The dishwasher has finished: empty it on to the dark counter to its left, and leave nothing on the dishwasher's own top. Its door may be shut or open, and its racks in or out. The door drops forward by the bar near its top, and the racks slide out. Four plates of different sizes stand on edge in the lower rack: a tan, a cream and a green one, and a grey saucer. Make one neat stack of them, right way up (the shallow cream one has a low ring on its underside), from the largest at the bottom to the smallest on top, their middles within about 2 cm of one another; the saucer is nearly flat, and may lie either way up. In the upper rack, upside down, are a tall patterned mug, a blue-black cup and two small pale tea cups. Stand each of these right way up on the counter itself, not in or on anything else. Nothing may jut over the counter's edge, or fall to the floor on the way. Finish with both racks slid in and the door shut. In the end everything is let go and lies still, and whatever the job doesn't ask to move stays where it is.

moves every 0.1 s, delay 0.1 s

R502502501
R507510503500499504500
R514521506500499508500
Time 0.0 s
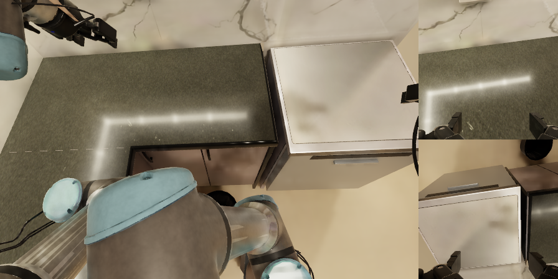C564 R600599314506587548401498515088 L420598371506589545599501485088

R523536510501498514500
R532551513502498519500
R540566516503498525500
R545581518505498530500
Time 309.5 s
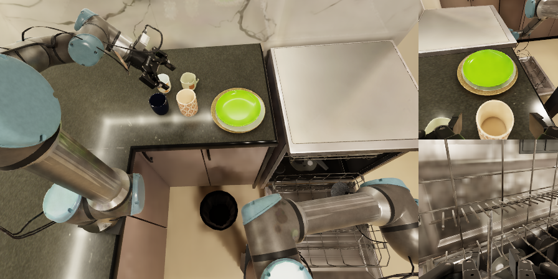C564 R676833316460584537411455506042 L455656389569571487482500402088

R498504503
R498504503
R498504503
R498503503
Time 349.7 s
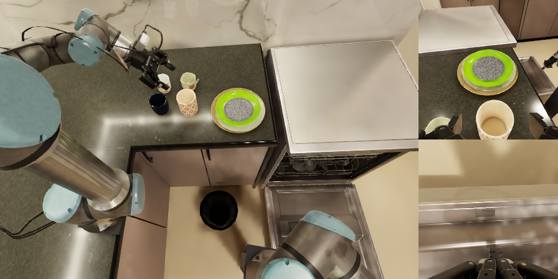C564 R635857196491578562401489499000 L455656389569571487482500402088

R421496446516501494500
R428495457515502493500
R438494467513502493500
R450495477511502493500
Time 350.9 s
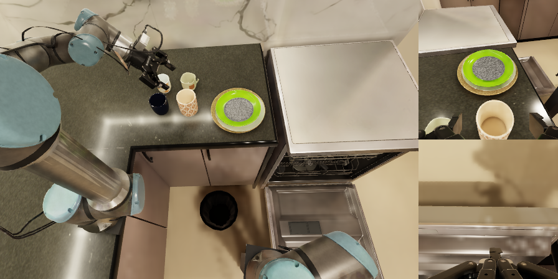C564 R605854177500565576400500500000 L455656389569571487482500402088

R498501503
R499501502
hold
hold
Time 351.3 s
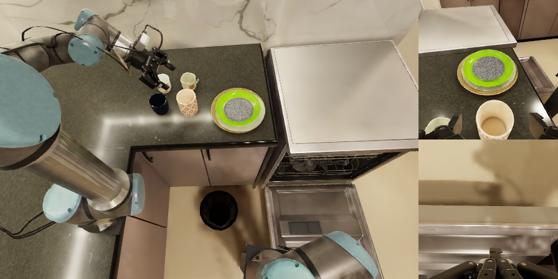C564 R605854177500564576400500500000 L455656389569571487482500402088

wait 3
R501506500
R501512500
R501517501
R500521502
R500523503
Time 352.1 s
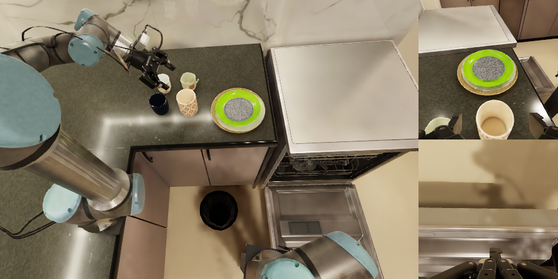C564 R605857177500565576400500500000 L455656389569571487482500402088

R500524503
R500524503
R501523503
R501523503
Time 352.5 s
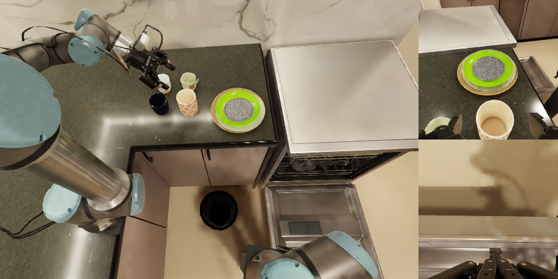C564 R605863178500565576400500500000 L455656389569571487482500402088

R501523503
R500524503
R500524503
R500525503
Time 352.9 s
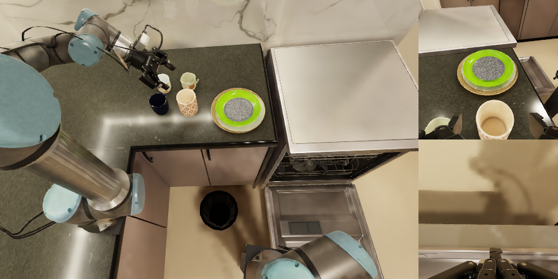C564 R605868178500565576400500500000 L455656389569571487482500402088

R500525503
R500524503
R500524504
R501524505
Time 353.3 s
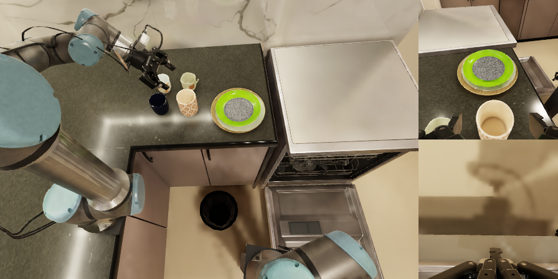C564 R605874179500565576400500500000 L455656389569571487482500402088

R501524505
R501524505
R500524505
R500524506
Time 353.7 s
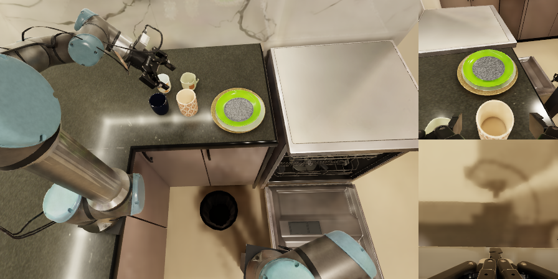C564 R605880180500565576400500500000 L455656389569571487482500402088

R500523506
R500521509
R500520512
R500518515
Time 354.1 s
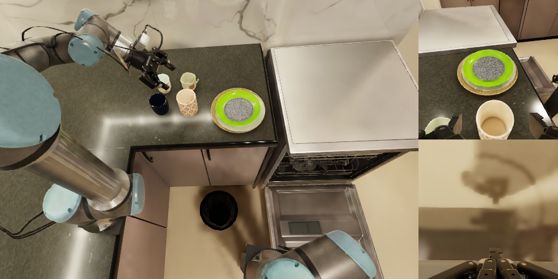C564 R605886181500565576400500500000 L455656389569571487482500402088

R500518517
R500517518
R500517518
R500516518
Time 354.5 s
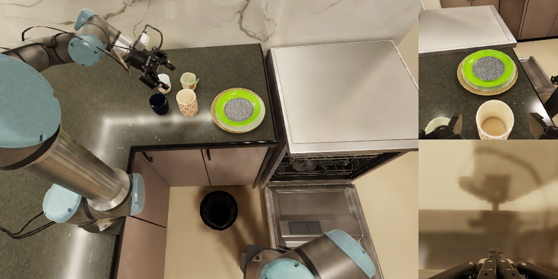C564 R605890185500565576400500500000 L455656389569571487482500402088

R500509513
R500503509
R500498504
R501495502
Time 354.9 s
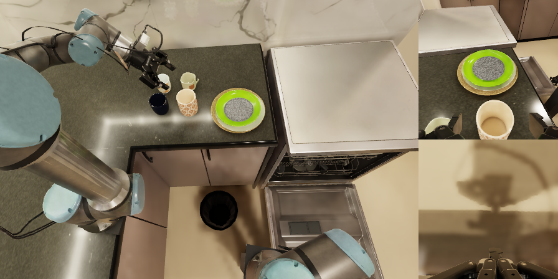C564 R604893189500564577400500500000 L455656389569571487482500402088

R501494499
R502494496
R502494497
R502495497
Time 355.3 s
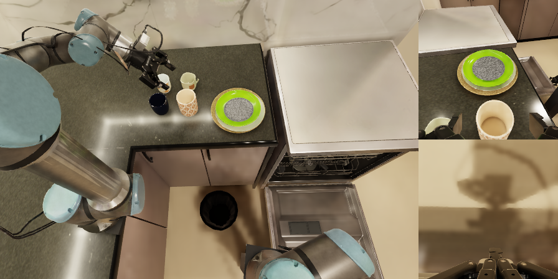C564 R604892190500564577400500500000 L455656389569571487482500402088

R502495496
R502495497
R502494497
R501494498
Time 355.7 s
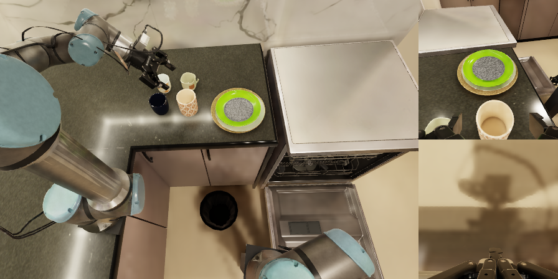C564 R605891189500565576400500500000 L455656389569571487482500402088

R501494499
R501494499
R501494499
R501493499
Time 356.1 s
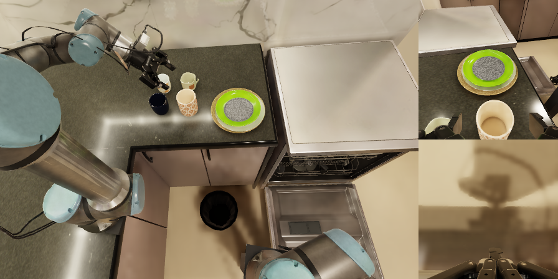C564 R605890189500565576400500500000 L455656389569571487482500402088

R501492499
R501492499
R501491498
R501490498
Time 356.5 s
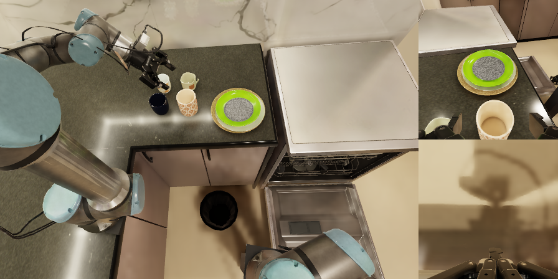C564 R605888188500565576400500500000 L455656389569571487482500402088

R501487498
R501485498
R501481498
R501478498
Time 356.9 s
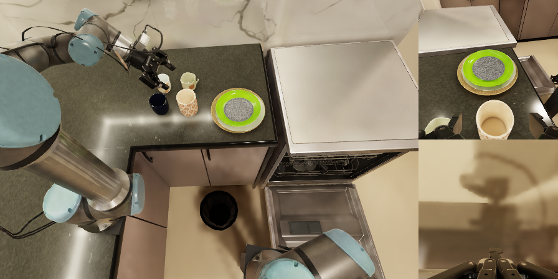C564 R605886188500565576400500500000 L455656389569571487482500402088

R501477498
R501475499
R501475499
R500474500
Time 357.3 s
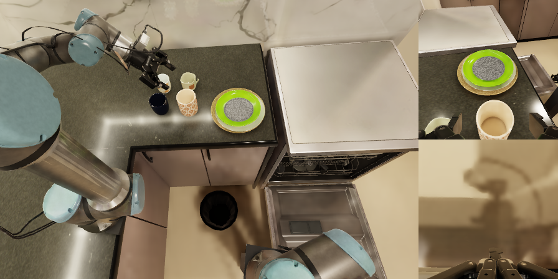C564 R605881188500565576400500500000 L455656389569571487482500402088

R500473500
R500473500
R500473500
R500473500
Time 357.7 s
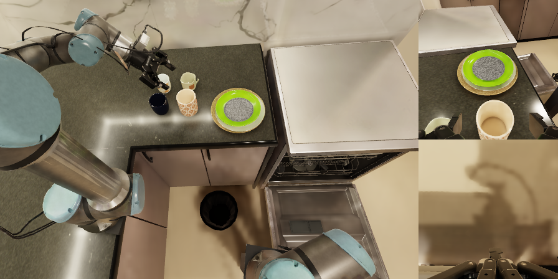C564 R605876188500565576400500500000 L455656389569571487482500402088

R501478500
R501478501
R501478501
R501476502
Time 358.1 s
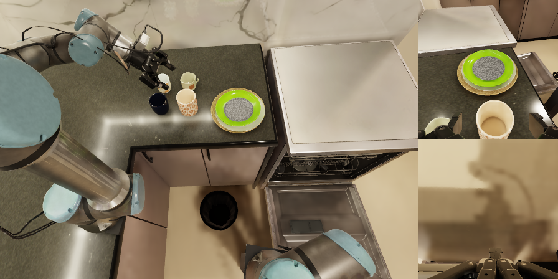C564 R605870188500565576400500500000 L455656389569571487482500402088

R501474502
R501474503
R501473503
R501473503
